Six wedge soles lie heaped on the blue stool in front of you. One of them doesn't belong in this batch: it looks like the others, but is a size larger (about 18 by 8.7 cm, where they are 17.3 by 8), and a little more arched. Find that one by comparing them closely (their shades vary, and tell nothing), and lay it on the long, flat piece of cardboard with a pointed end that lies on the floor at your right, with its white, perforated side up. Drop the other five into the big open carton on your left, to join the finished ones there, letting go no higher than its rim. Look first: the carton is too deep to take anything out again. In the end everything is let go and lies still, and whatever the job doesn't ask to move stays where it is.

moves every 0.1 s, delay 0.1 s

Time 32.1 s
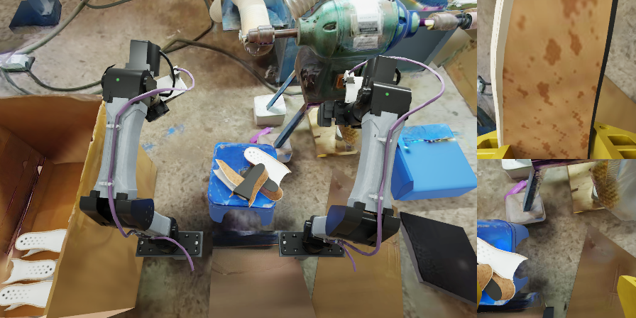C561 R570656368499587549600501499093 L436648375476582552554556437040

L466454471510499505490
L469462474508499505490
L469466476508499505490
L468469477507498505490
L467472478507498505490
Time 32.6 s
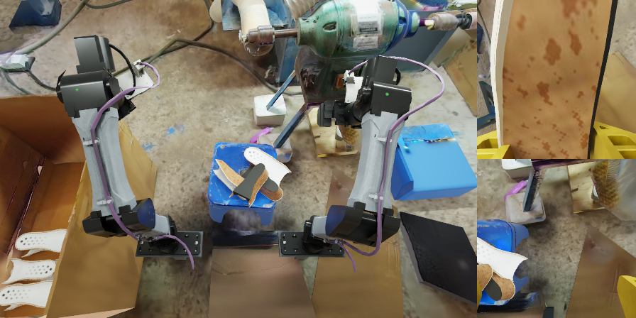C561 R570656368499587549600501499093 L419636367468577556557562446040

L467474480506498505490
L467479482505499504490
L468482485504499504490
L468487487503499504490
L468489488503500503490
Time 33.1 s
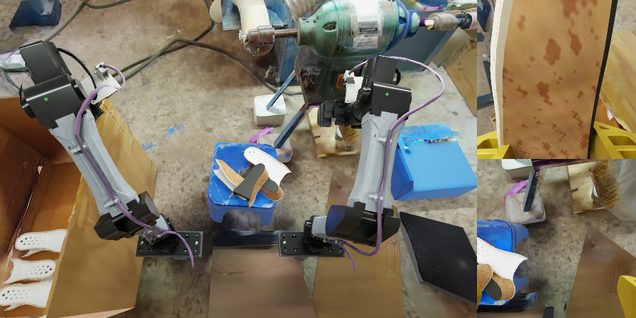C561 R570656368499587549600501499093 L401633359461575553561564454040

L468489487503500504490
L467489488504500504490
L468489489504500505490
L468492490504500504490
L467494492503500505490
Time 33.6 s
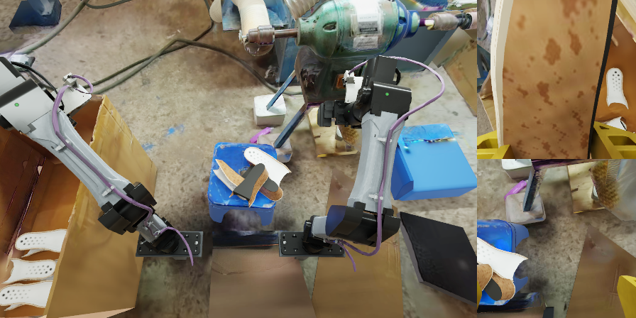C561 R570656368499587549600501499093 L385636351460578548567561457040

L468499493503501504490
L468503494502501503490
L470509494501501502490
L470515494500500501490
L471519494499500500490
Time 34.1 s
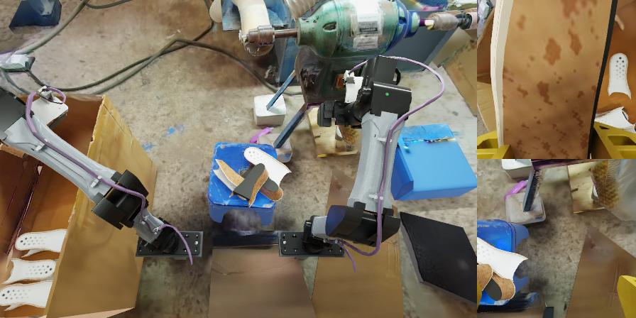C561 R570656368499587549600501499093 L372642345460581544571558459040

L470519494499500501490
L471520495499500501490
L472521496499500501490
L474522497498500501490
L475523497498500501490
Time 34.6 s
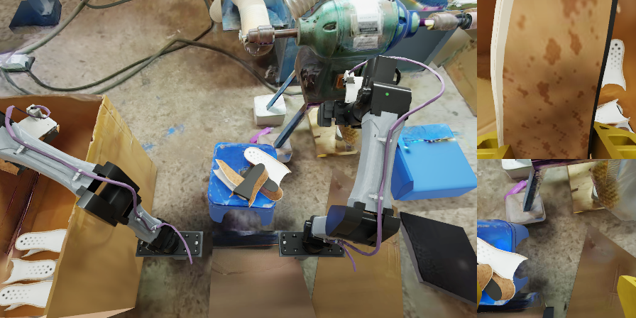C561 R570656368499587549600501499093 L361655339464585537576550459040

L478521498498500501490
L480519497498500502490
L483515498498500502490
L485513498498500503490
L489505499499500503490
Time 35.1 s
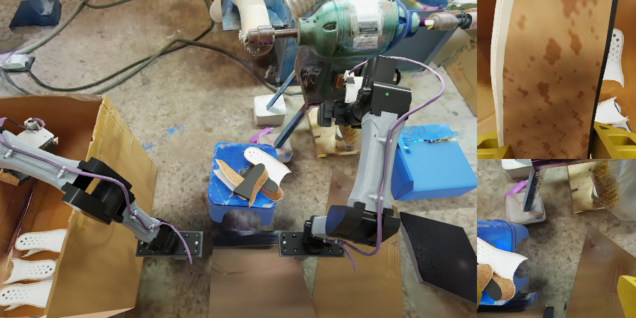C561 R570656368499587549600501499093 L355666337468588534579545458040

L491504499498500503490
L491504498498500503490
L492503499498500503490
L492505498498499503490
L493504498498499503490
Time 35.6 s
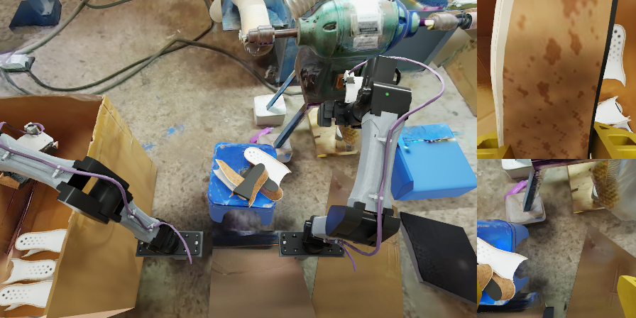C561 R570656368499587549600501499093 L353670336468589533579544458040

L494503498498500503490
L493502498498500503490
L493502498498500503490
L496500498498499502490
L499498497497498501490
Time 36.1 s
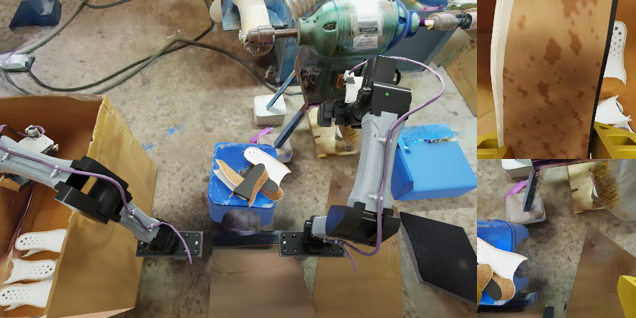C561 R570656368499587549600501499093 L352673336468589532580543457040

L500496497
L500496498
L500495499
L500495499
L501495499
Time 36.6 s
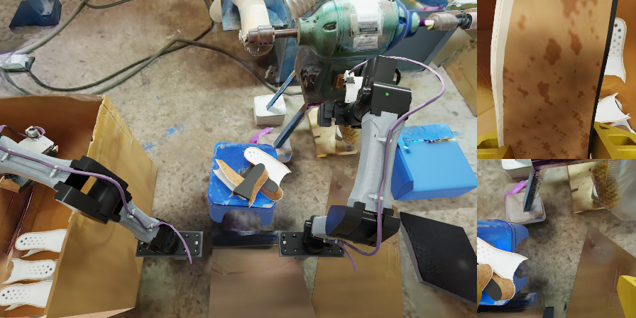C561 R570656368499587549600501499093 L351673335468590530580543457040

L501495500
L501495500
L501495500
L501495500
L501495500
L501495500
L501495500
L501495500
L501495500
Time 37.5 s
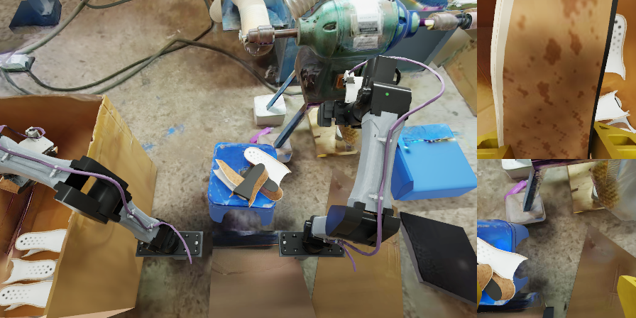C561 R570656368499587549600501499093 L351673334467590529580542457040

L501495500
L501495500501500500534
L501495500501500500534
L501496501501500500530
L502498502
L502499501
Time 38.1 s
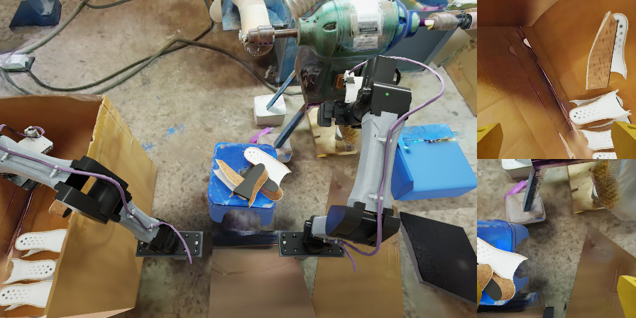C561 R570656368499587549600501499093 L351673334467590529580543457073

L502498501
L502498501
L506492504502500499500
L510486507503500499500
L517472513507499500500
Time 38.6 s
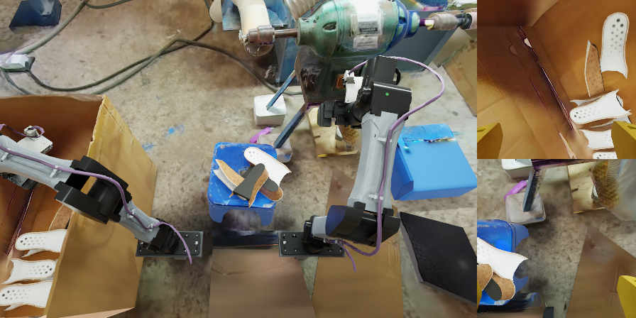C561 R570656368499587549600501499093 L351672334466590529580543458073

L525460518510499500500
L536446525513500501500
L544436528515500502500
L551433527516500502500
L555437524515499501500
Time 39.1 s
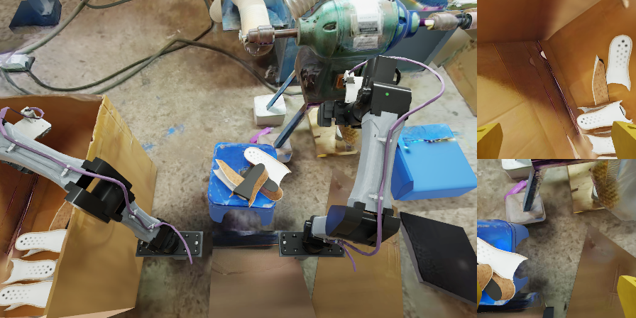C561 R570656368499587549600501499093 L357656342463585537578550463073

L555448519513498499500
L553458516511498498500
L550468512509497498500
L546473509507497498500
L545479508506497498500
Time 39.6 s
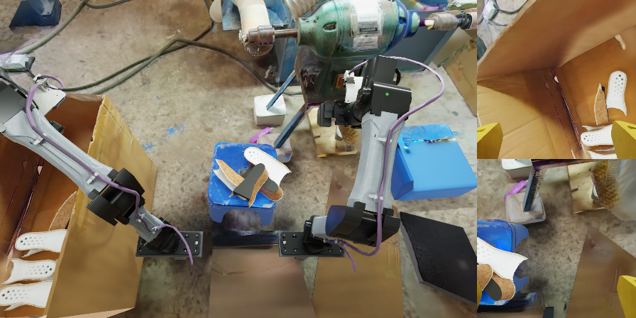C561 R570656368499587549600501499093 L375638352461578549576557469073

L544483507505497498500
L545492507504497496500
L545498506503497495500
L543506505501497494500
L541511505499497493500
